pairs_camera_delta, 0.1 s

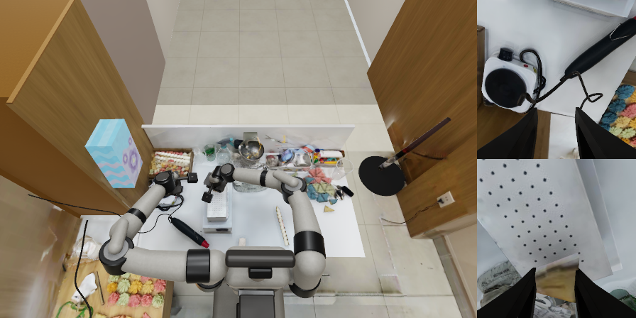R -104 149 1265, 2 51 86, -92 -33 21, 32. L -280 144 1148, 1 50 86, 25 84 -49, 33. Camera 1346, -1 -50 -86

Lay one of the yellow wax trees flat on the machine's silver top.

R: position x=-4 y=+3 z=+6 rotation rx=+0.4 ry=-1.2 rz=-0.1 grip=-1 | L: position x=+0 y=+0 z=+0 grip=+1
